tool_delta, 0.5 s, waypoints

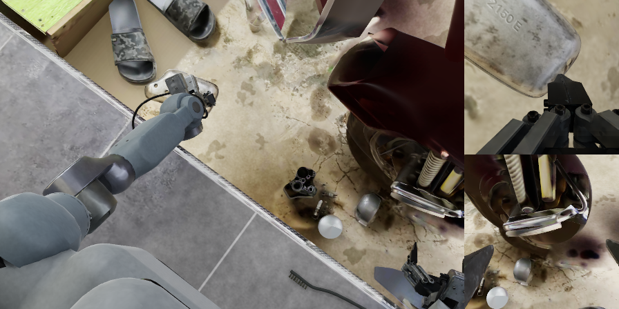R 425 1110 14, 27 59 76, 94 0 -33, 101. L -73 1447 438, 15 91 38, 90 -29 33, 0. Camera 1499, 0 98 19, 100 0 0

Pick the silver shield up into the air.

L592412448507515535500
